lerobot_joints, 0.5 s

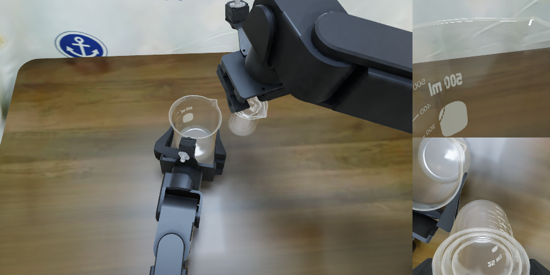R joints -82 6 84 -76 -81 -50 87, 516 36 231, 7 6 -100, 33 -94 -3, 59. L joints 10 -1 -10 83 4 -3 -9, 540 118 78, 97 -22 -10, -22 -98 0, 87. Camera 279 135 610, 42 -7 -91, -7 -100 4
{"right_j1.pos": -82.2, "right_j2.pos": 6.2, "right_j3.pos": 84.3, "right_j4.pos": -75.6, "right_j5.pos": -81.0, "right_j6.pos": -50.0, "right_j7.pos": 87.1, "right_grip.pos": 59, "left_j1.pos": 10.3, "left_j2.pos": -1.4, "left_j3.pos": -9.9, "left_j4.pos": 83.4, "left_j5.pos": 3.6, "left_j6.pos": -3.3, "left_j7.pos": -9.0, "left_grip.pos": 87}

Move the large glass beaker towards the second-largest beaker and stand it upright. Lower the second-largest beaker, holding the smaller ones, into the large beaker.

{"right_j1.pos": -85.7, "right_j2.pos": 5.6, "right_j3.pos": 89.0, "right_j4.pos": -77.0, "right_j5.pos": -88.4, "right_j6.pos": -51.1, "right_j7.pos": 82.4, "right_grip.pos": 48, "left_j1.pos": 7.5, "left_j2.pos": 1.5, "left_j3.pos": -17.1, "left_j4.pos": 84.3, "left_j5.pos": 1.0, "left_j6.pos": -1.9, "left_j7.pos": -7.0, "left_grip.pos": 76}
